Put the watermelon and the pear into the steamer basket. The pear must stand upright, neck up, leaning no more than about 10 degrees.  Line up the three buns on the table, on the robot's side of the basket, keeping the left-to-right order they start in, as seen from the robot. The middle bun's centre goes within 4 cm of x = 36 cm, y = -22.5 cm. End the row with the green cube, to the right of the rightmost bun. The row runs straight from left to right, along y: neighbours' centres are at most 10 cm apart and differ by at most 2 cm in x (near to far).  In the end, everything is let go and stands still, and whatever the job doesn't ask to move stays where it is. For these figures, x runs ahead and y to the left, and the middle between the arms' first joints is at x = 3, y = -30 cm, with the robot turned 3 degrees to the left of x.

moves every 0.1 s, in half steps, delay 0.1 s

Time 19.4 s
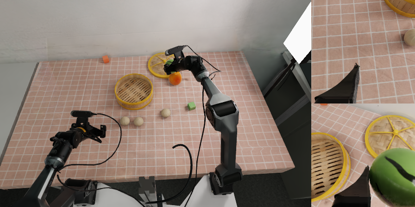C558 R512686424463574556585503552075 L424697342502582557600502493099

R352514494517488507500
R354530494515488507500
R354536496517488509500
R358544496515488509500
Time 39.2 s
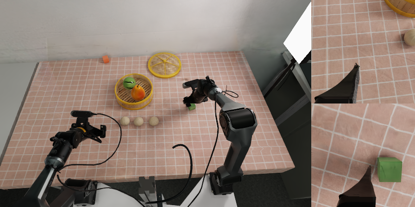C558 R546719386491598519594502534069 L424697342502582557600502493099

R494528500500500498488
R494514496500500498488
R496506494498500500477
R497506492498498500482
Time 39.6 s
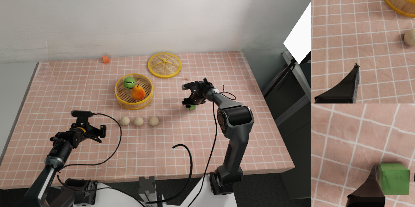C558 R545723387491598520595502533053 L424697342502582557600502493099

R497506492498498498492
R497506492
R498504494
R500502496
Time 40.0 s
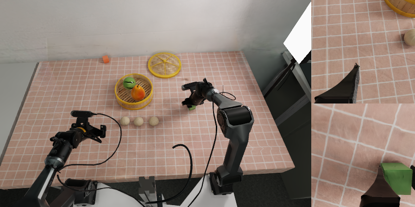C558 R545723387491598519594502533040 L424697342502582557600502493099

R500502498
R502500498
hold
hold
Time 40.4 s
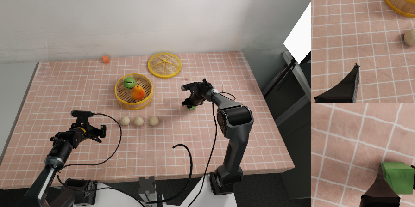C558 R545724386492598519594502533040 L424697342502582557600502493099

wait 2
R500498500500500500495
R500498500500500500495
R496474498500500500490
R492450495500500500490
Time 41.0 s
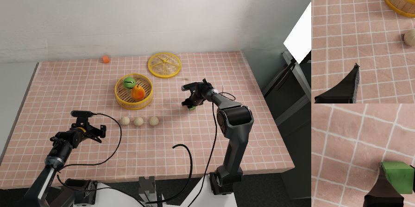C558 R545724386492598519594501533034 L424697342502582557600502493099

R458436471500492500490
R426432450502484502495
R399452430500474502495
R390476419498468500495
